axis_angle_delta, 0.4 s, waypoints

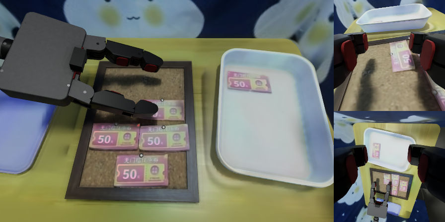R 383 -395 356, 28 2 -96, -96 -3 -28, 106. L 521 -30 77, -2 -92 -40, -98 10 -17, 106. Camera 277 -76 432, 44 3 -90, 1 -100 -2

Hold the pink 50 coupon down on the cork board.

right position: 0.0 -0.1 0.0
left position: -1.0 -1.4 0.0; rotation: -0.79 0.21 0.58 18.2
